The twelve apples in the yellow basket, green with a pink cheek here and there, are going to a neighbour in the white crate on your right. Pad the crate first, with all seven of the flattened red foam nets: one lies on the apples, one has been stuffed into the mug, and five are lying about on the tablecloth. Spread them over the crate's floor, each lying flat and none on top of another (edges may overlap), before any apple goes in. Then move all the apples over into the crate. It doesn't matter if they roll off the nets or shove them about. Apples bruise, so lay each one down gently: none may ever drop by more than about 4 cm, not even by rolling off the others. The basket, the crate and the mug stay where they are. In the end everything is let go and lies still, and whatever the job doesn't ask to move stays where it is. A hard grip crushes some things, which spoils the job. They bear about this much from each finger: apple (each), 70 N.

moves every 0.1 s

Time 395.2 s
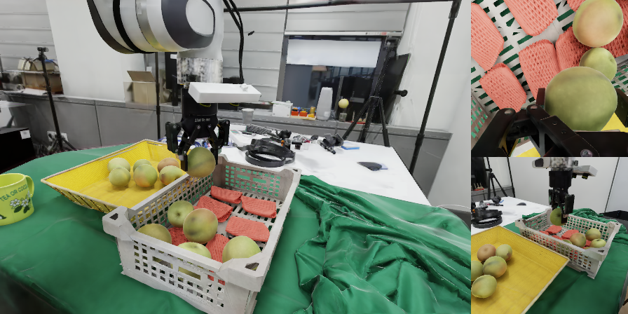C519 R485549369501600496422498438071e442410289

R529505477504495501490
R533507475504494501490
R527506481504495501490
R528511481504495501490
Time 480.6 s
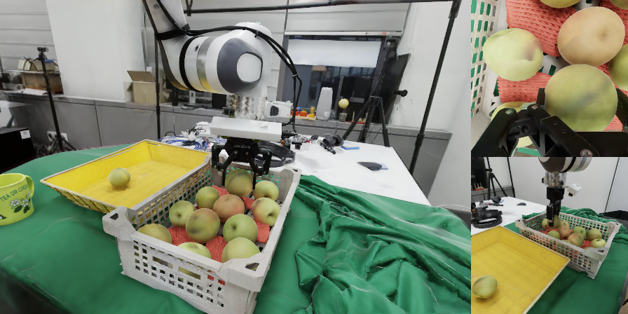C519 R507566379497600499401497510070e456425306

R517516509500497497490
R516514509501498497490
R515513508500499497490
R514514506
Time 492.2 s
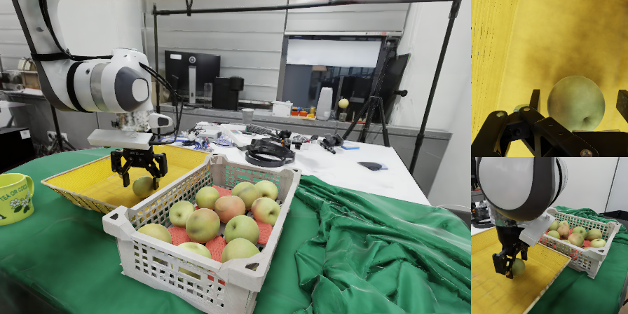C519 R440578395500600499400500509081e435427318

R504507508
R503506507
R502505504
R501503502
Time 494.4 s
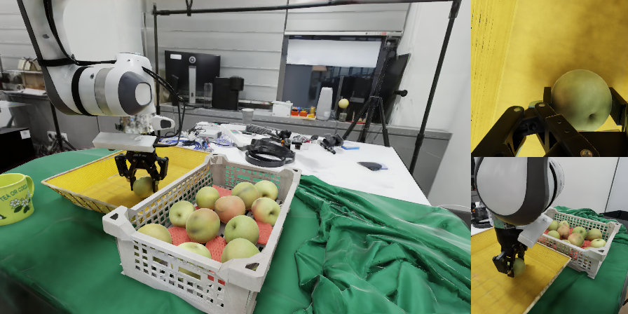C519 R441580397500600500400500508059e435429320

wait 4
R500486499
R500473499
R505452499
R511436497
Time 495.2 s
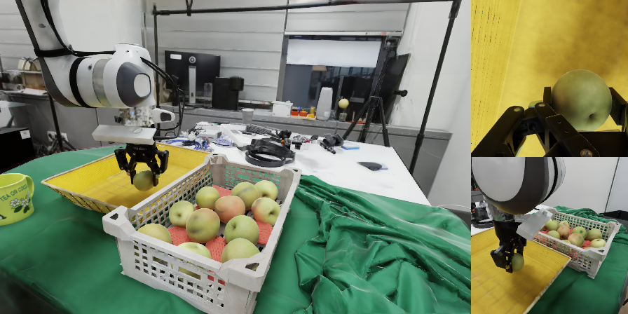C519 R442573398500600501400500508059e435425316

R525430495
R538430493
R546448492
R548465492
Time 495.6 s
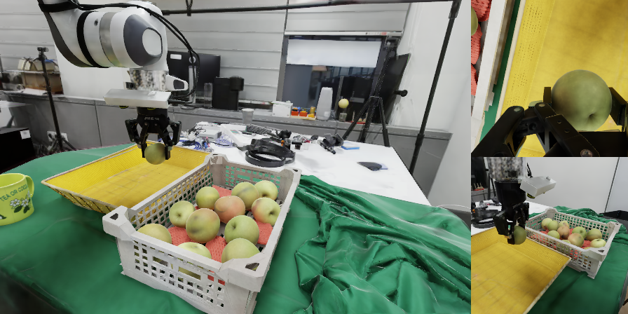C519 R453554398501600502400501508059e435417305

R546479494
R531490497
R533495500
R536497502
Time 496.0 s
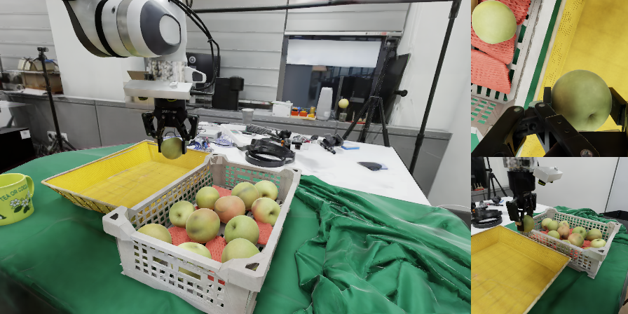C519 R464550395501600501400501508059e438415302

R544498503
R538499504
R540503506
R542508507
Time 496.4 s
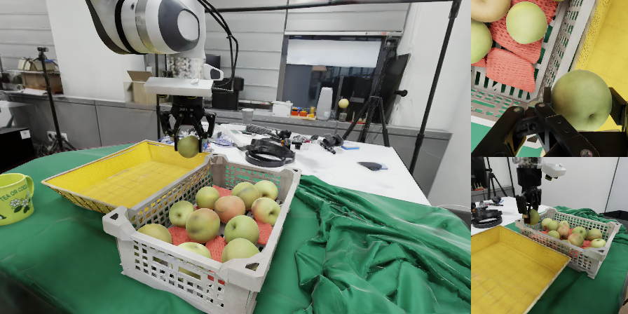C519 R475548394501600502400501508059e441416301

R547511508
R539511508
R540517508
R540522508
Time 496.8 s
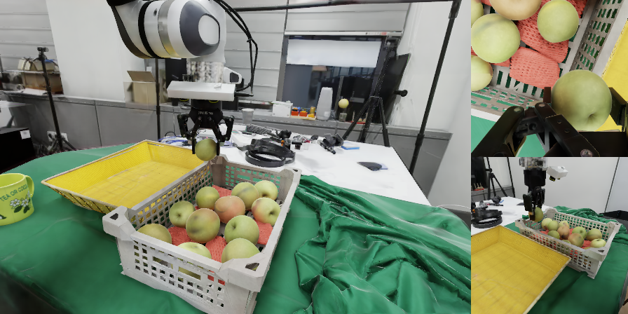C519 R486550394501600501400501508059e445418304

R542525508
R542534508
R538539508
R531537509
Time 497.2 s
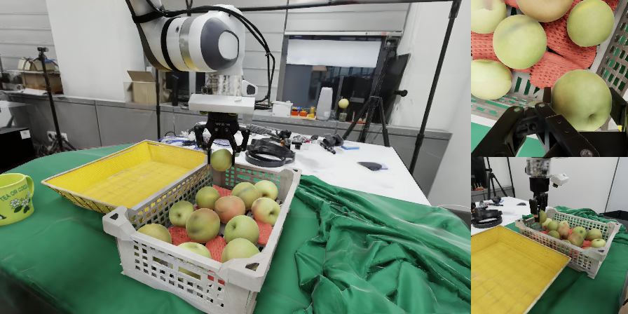C519 R496557393500600500400500508059e450423307

R523537511
R517535512
R513531512
R511523511
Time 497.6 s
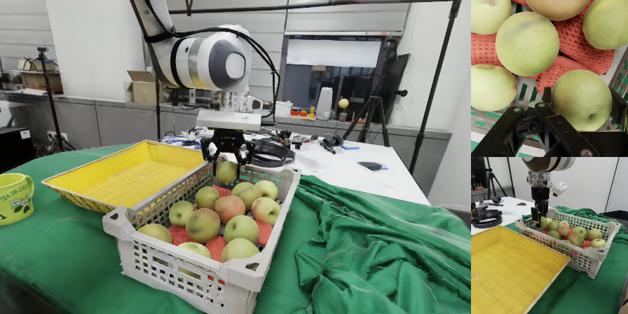C519 R499565393500600499400500508059e454428311

R511521509
R510519508
R510518507
R510519507
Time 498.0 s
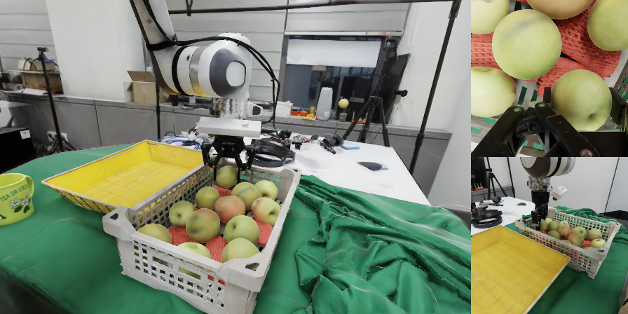C519 R499568393500600499400500508059e455429313

R510518507
R509518507
R509518507
R509516507
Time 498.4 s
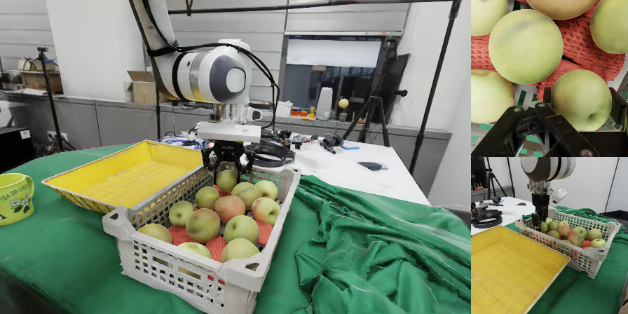C519 R499571393500600499400500508059e455431314

R509513507
R509511508
R509509508
R509509507
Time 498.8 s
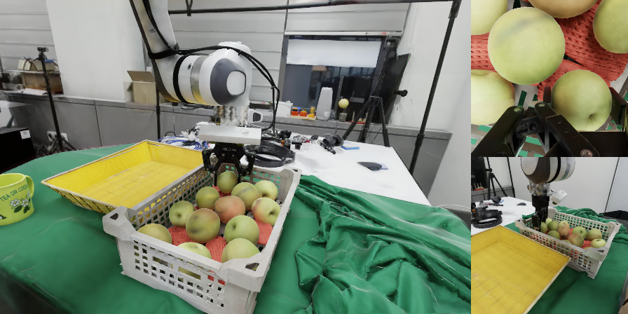C519 R500572394500600499400500508059e456432315

R508508506
R505507504
R503504503
hold
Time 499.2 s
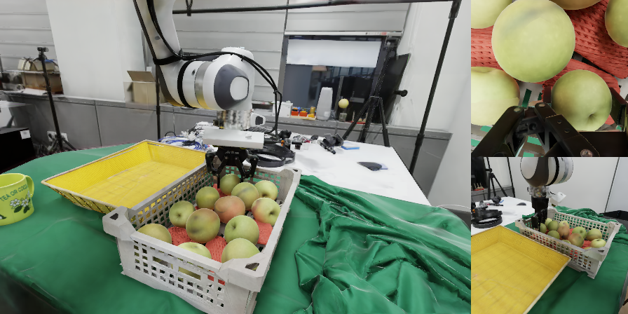C519 R502575395500600500400500508059e457434316

hold
R499498499
R498498498
R498498498
R498498498
R498498498
R498498498
R498498498
R498498498
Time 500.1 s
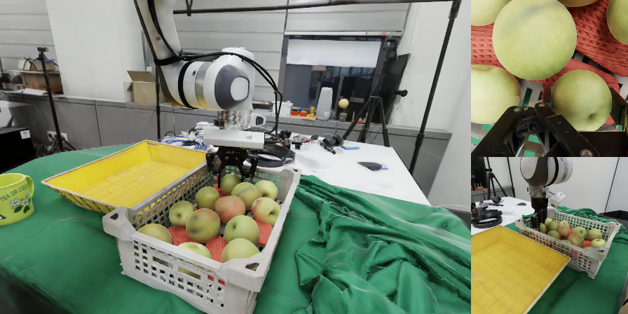C519 R502575396500600500400500508059e457434316

R498498498500500500514
R498498498500500500511
R498498498500500500511
R498499498500500500507
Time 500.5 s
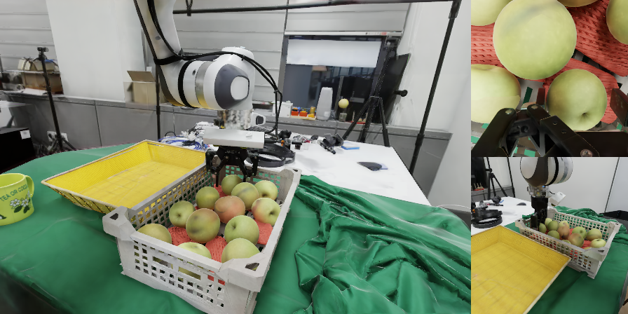C519 R502574396500600500400500508070e457434316

R498500498
R498501498
hold
hold
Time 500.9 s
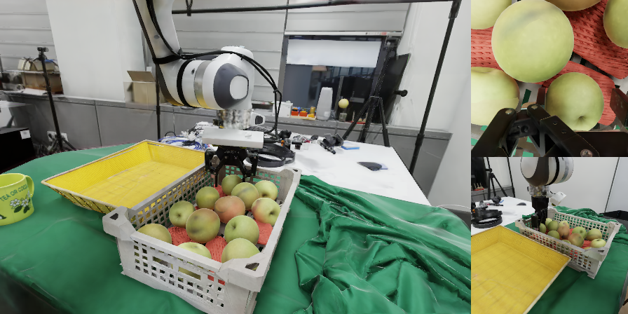C519 R501574395500600500400500508070e457433316

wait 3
R501487501
R501474501
R500451500
R499433498
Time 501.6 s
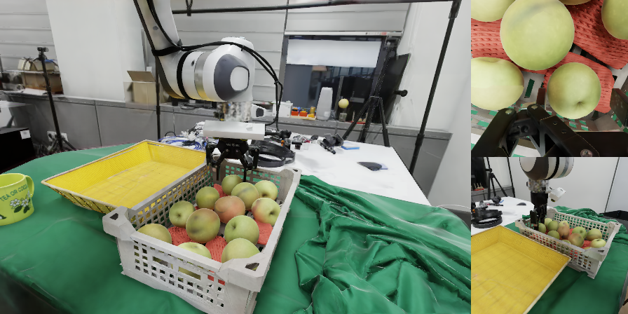C519 R502567397501600501400501508070e455430313

R497421495498500501512
R497415493498500502512
R496426492498500502515
R496438492498500502506
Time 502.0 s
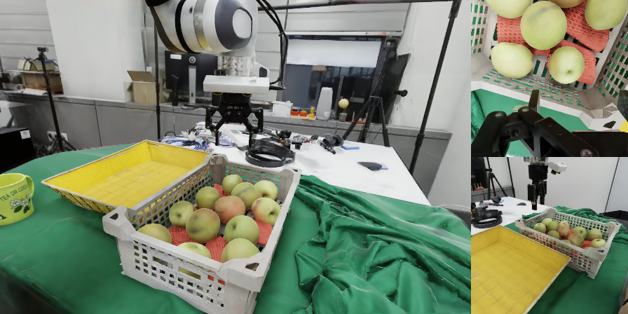C519 R503543397502600501400502507085e450421305

R496464493498500502505
R497484495
R498498496498500503500
R499504497498500503500
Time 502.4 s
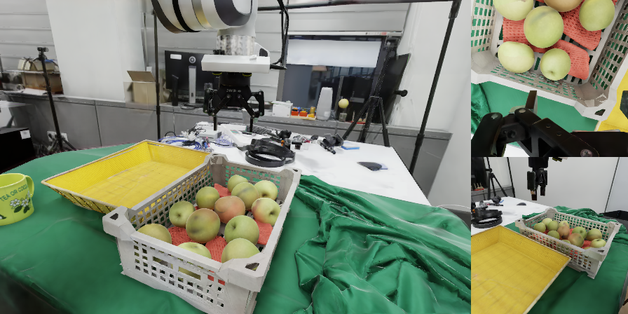C519 R502536396502600501400502507087e448418301

R499504497
R500503498
R501502500
R502501501
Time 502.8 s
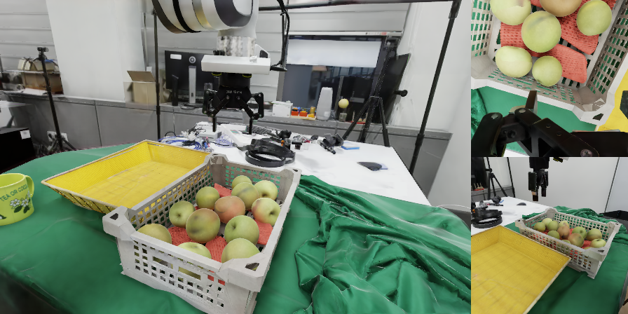C519 R501536394500600500400500507087e448418301

R502501503
R502501504
R501500504
R501500503
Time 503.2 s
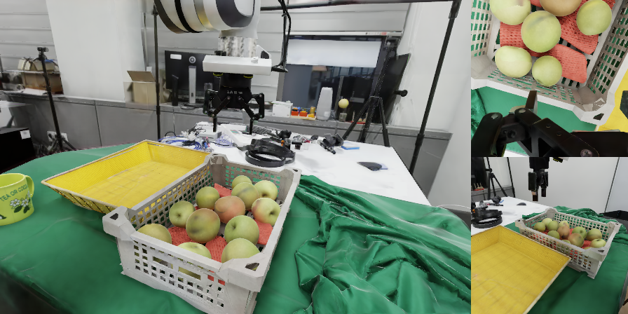C519 R502537395499600499400499507087e448418302

R501500502
hold
hold
hold
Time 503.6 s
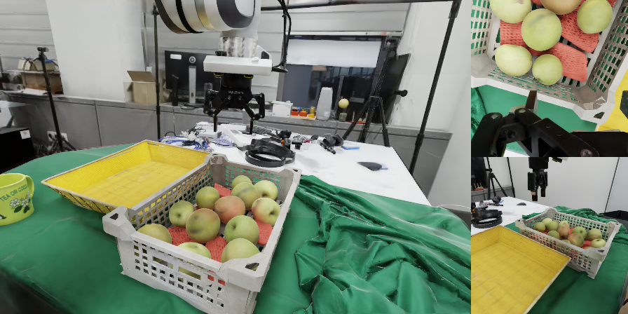C519 R502537395499600499400499507087e449418302

hold
hold
hold
hold
